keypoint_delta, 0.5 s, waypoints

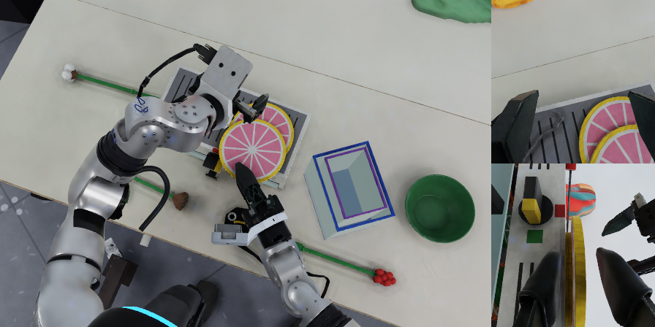R -8 728 186, -46 0 89, -1 -100 -1, 28. L -1 664 309, 48 59 65, 80 0 -60, 70. Camera 827, 0 96 26, 100 0 0

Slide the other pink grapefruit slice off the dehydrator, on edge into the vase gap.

R499501501501482500501519501 L500500500496500503504500497
